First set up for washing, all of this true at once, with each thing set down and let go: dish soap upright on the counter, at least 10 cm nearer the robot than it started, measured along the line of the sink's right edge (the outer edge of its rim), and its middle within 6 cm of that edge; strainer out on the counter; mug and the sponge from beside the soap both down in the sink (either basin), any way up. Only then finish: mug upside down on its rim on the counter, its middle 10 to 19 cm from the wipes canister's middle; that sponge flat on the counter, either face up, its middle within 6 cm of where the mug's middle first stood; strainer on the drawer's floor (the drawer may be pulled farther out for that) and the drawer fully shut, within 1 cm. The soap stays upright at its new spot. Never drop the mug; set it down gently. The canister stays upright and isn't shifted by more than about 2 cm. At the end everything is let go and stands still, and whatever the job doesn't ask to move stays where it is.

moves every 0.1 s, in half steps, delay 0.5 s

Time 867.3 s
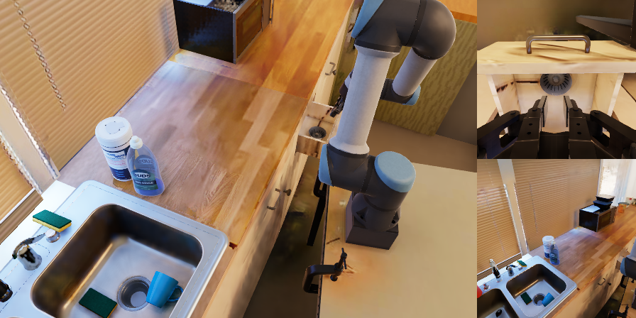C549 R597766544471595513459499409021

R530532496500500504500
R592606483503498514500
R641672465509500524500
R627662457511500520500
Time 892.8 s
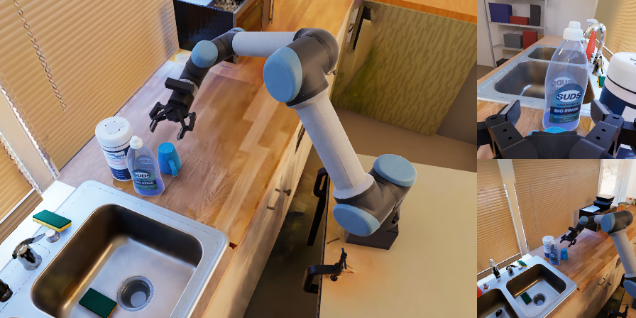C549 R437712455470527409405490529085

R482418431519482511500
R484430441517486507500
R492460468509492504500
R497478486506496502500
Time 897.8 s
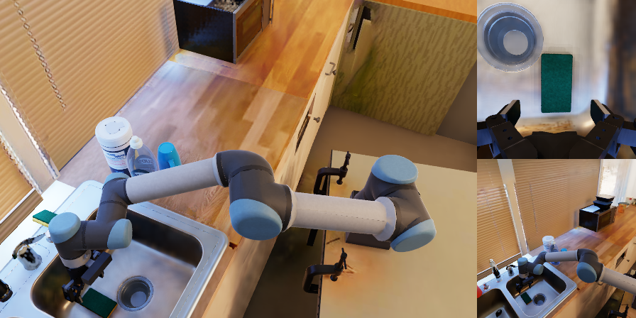C549 R385783359497599485459485410085

hold
R500500500500500500460
R500500500500500500460
R500500500500500500460
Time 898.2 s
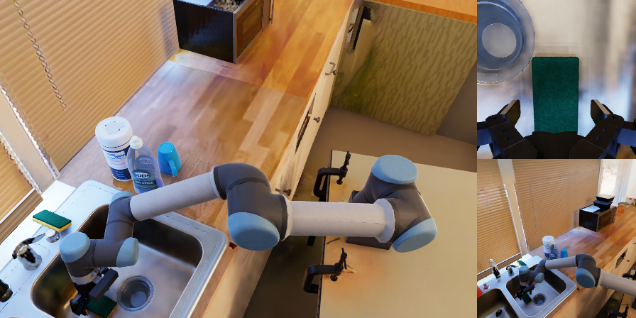C549 R385797357495599487457486411085

R500500500500500500460
R500500500500500500460
R500500500500500500460
R500500500500500500460
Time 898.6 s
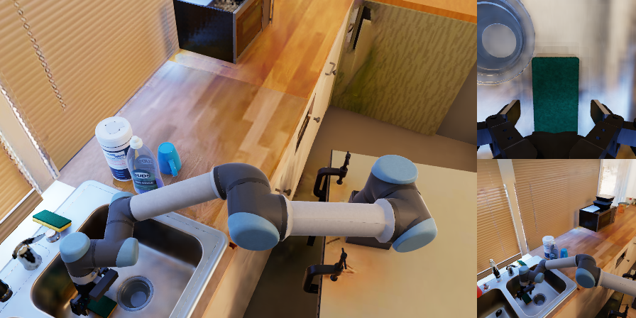C549 R385797357495599487457486411085

R500498500500500500460
R504472502
R508446501500498500490
R534420506500484500490
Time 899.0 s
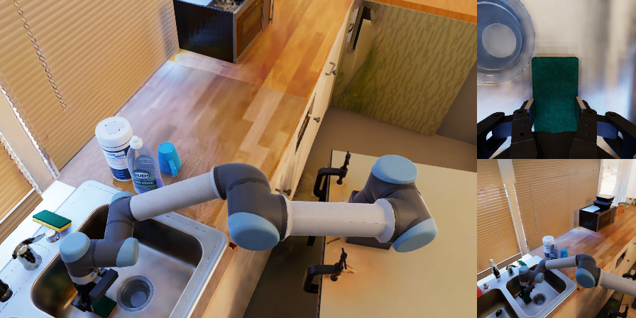C549 R385797357495599487457486411045

R559410510501472498490
R579404514501464498490
R579402514501466498490
R578402516503466499490
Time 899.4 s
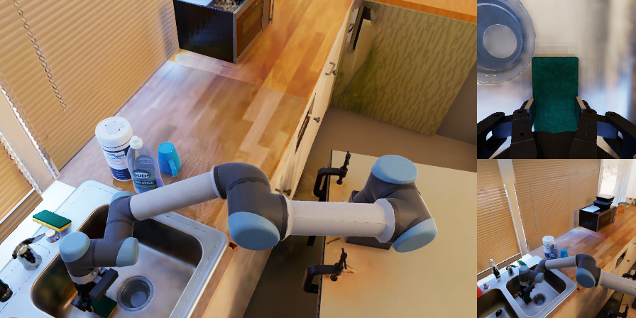C549 R386795357495599487457486411045

R578402516503466499490
R580404517501464498490
R582404516501464498490
R581402515501464498490
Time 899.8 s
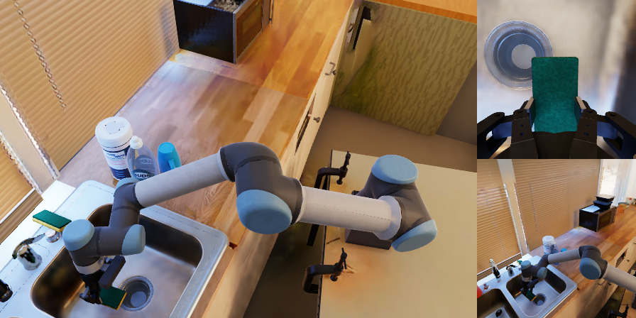C549 R397781358499599487472487405045

R581404515501464498490
R581406515501464498490
R582406516501464498490
R570418515501470498490
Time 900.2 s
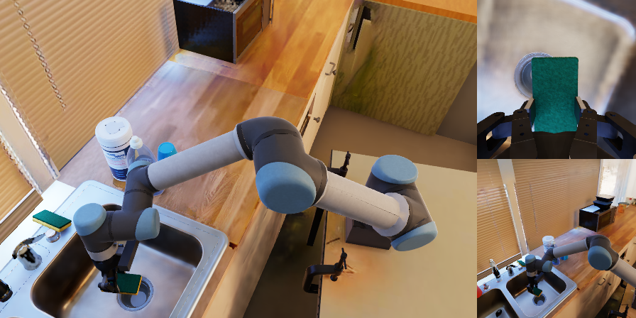C549 R412765360503599488494489401045

R560430513500476500490
R533460510500488500490
R515480506
R500494504
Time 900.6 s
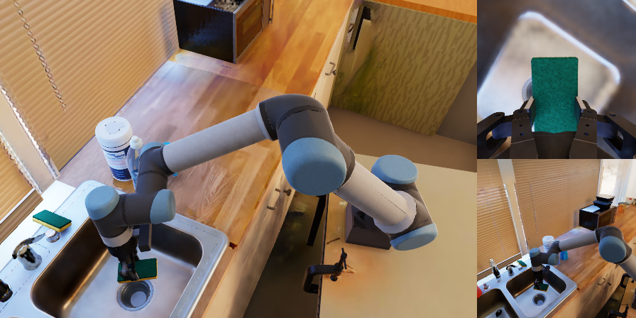C549 R426748363507599490516489402045

R498496504
R499496502
R499496502
R501496503
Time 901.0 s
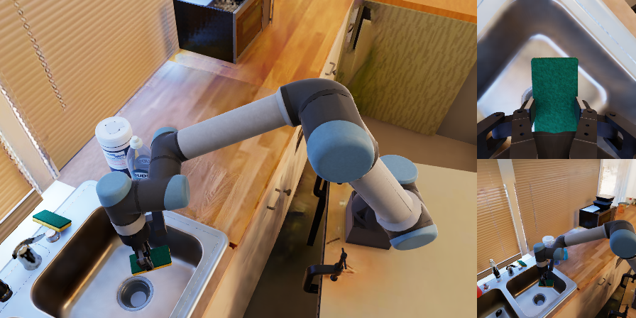C549 R436738364509599491529489405045

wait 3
R506502516502498501490
R524506560502492501490
R554512617502484501490
R589518667502476501490
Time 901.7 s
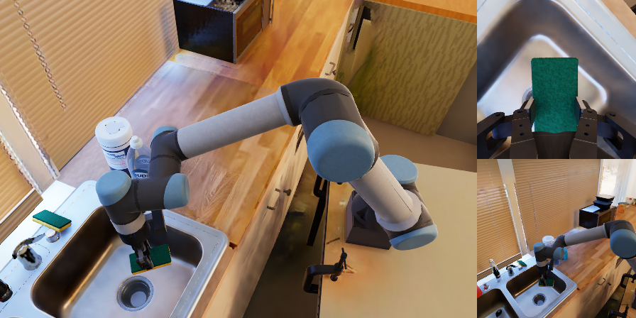C549 R436738364509599491529489405045

R620524687503472499490
R646530687503470499490
R660532664501472498490
R656532634501474498490
R632526598499478497490
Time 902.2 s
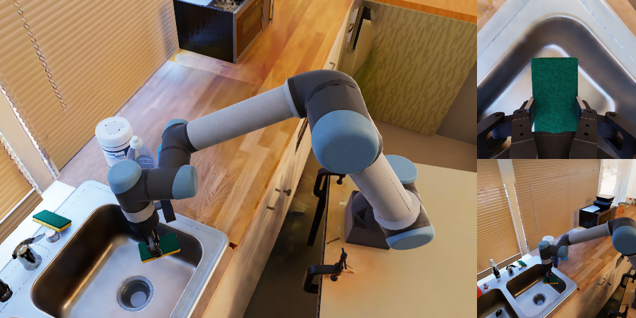C549 R442739378510599493535490407045

R588518559499486497490
R540506524500494500490
R508500506
hold
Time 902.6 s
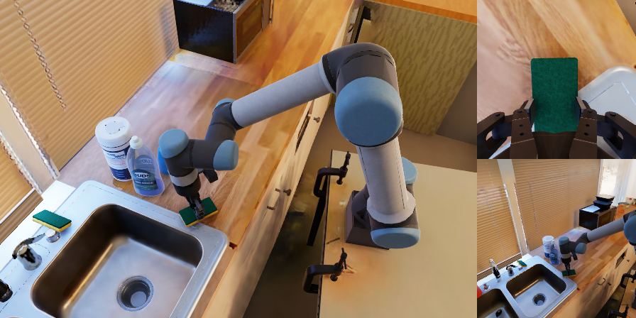C549 R468745409512599496551490414045

hold
hold
hold
R498500499500500500540
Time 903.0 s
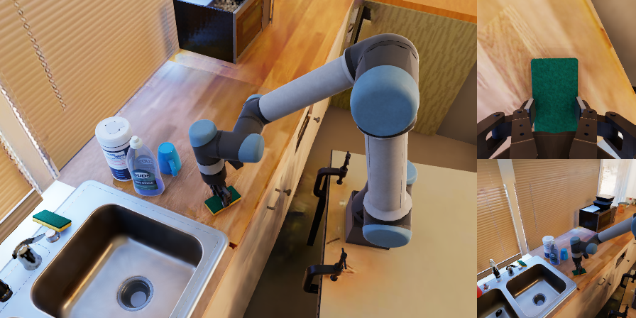C549 R483748420513599497557489419045

R500500500500500500540
R500500500500500500540
R501500498500500500534
R496470500500500500523
R491440501500500500511
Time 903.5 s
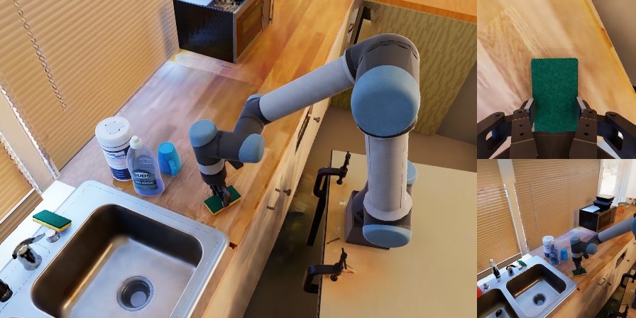C549 R483748420513599497557490419045

R485398504
R483380504
R483382504
R486402503
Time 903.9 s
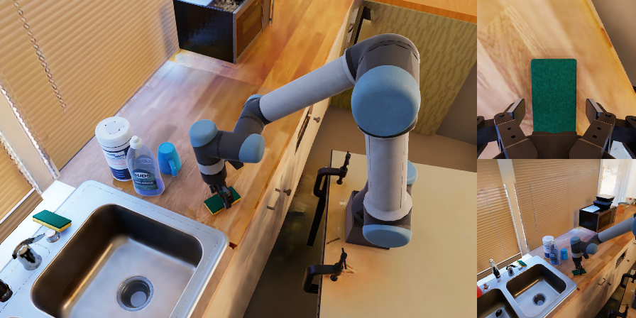C549 R483747420513599497557490419079

R490444502
R496474500
hold
hold
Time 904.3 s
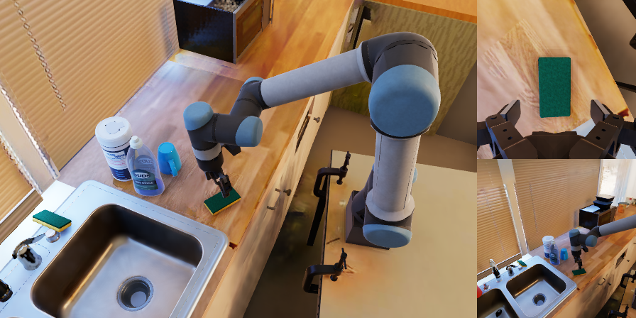C549 R481730420513599497557490419085

hold
hold
hold
hold
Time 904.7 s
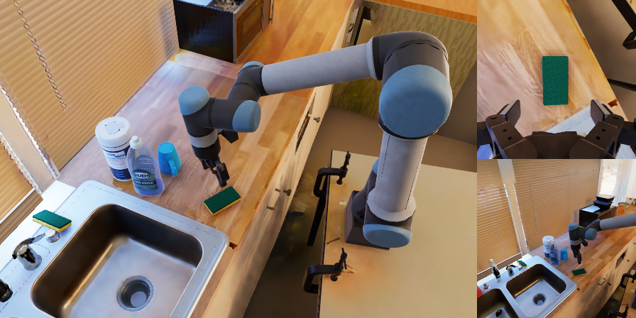C549 R479721421513599497557490419085

hold
hold
hold
hold
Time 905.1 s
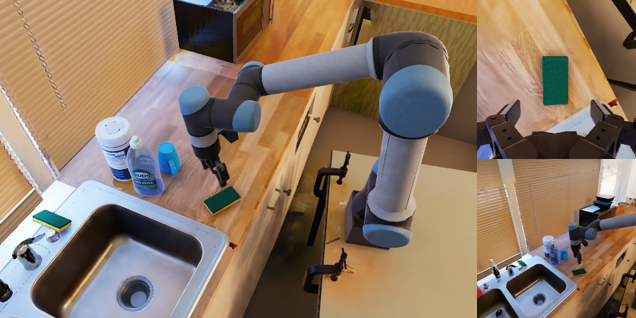C549 R479721421513599497557490419085

hold
hold
hold
hold
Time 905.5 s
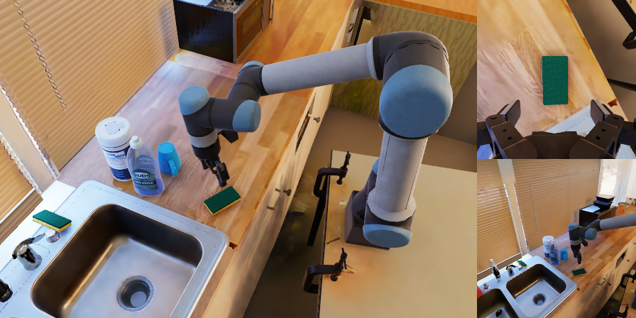C549 R479720421513599497558490419085

done
